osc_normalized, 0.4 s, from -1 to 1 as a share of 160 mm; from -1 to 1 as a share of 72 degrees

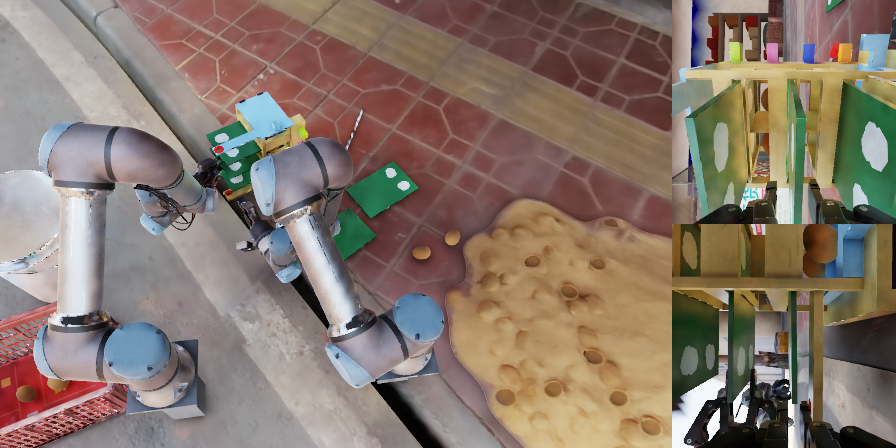R 572 101 226, 90 44 0, 0 0 -100, 12. L 691 154 295, 72 -69 1, 0 0 -100, 28. Camera -335 -2 1546, 51 -13 -85, -14 -99 6

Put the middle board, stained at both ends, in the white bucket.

[0.000, 0.000, 0.000, 0.000, 0.000, 0.000, 0.73, -0.003, 0.000, -0.002, 0.002, -0.001, 0.005, 1.00]
